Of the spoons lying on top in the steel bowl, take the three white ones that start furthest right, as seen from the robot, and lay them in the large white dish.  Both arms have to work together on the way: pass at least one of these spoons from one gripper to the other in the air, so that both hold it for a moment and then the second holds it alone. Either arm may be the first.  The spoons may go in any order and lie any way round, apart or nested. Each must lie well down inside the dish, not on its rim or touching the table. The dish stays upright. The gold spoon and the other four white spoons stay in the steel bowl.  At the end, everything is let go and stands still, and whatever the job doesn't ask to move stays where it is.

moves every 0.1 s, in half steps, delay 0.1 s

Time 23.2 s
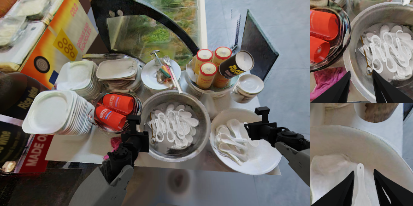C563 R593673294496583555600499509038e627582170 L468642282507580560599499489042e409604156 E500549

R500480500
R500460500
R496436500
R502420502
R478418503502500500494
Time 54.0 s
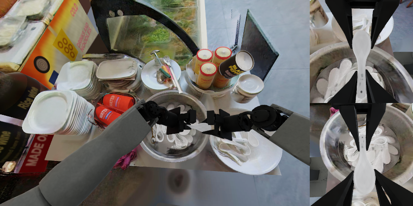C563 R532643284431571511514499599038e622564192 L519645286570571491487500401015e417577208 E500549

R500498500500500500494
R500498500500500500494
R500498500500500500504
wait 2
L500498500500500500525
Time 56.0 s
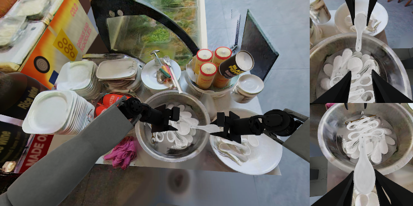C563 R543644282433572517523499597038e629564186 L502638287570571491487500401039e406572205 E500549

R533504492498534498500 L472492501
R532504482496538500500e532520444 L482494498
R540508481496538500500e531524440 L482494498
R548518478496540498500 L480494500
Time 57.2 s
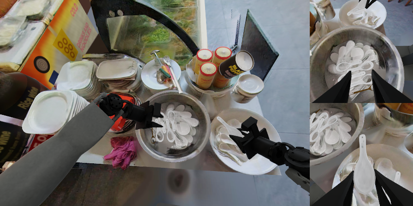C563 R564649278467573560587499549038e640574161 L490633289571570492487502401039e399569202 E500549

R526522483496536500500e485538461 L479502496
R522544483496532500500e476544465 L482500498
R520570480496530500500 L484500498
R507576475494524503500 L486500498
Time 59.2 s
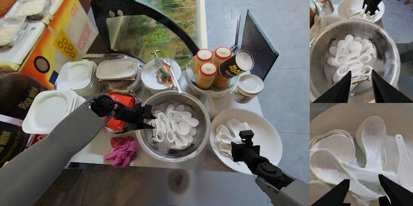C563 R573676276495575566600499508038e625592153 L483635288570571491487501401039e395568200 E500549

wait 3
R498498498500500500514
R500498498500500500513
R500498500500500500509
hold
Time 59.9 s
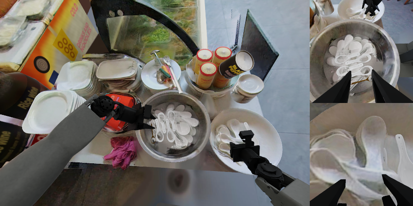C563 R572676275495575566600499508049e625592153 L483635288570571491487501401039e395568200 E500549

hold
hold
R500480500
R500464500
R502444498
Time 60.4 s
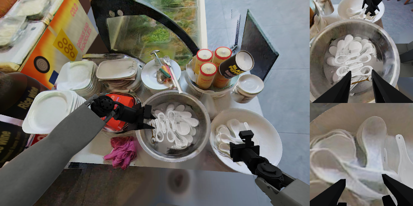C563 R570674275494575566600500509049e626592153 L483634288570571491487501401039e395568200 E500549

R510430501
R528418495
R535412488
R550412478
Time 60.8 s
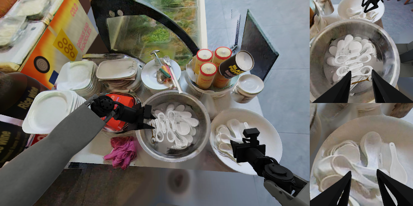C563 R572660274494574566600500509049e632588150 L483634288570571491487501401039e395568200 E500549

R563416472e555460457
R568426466e553460451
R562440460
R535470470
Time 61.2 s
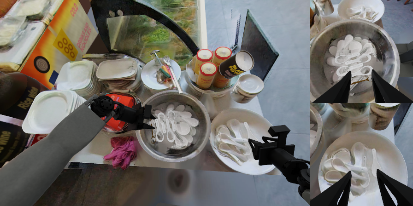C563 R583644270494574567600500509049e641581144 L483634288570571491487501401039e395568200 E500549

R516490486
R504498498
hold
hold
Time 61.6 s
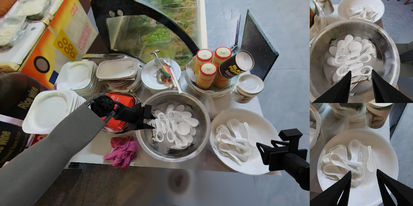C563 R585643267495574567600499509049e644578141 L483634288570571491487501401039e395568200 E500549

hold
hold
hold
hold
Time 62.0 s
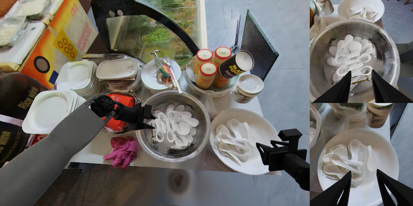C563 R585643267495574567600499509049e644578141 L483634288570571491487501401039e395568200 E500549

hold
hold
hold
hold
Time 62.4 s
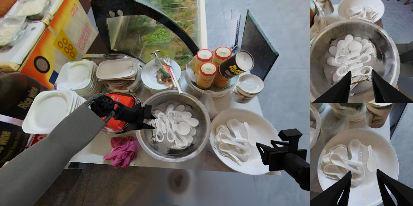C563 R585643267495574567600499509049e644578141 L483634288570571491487501401039e395568200 E500549

hold
hold
hold
hold
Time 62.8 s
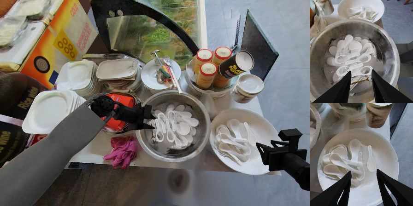C563 R585643267495574567600499509049e644578141 L483634288570571491487501401039e395568200 E500549

done
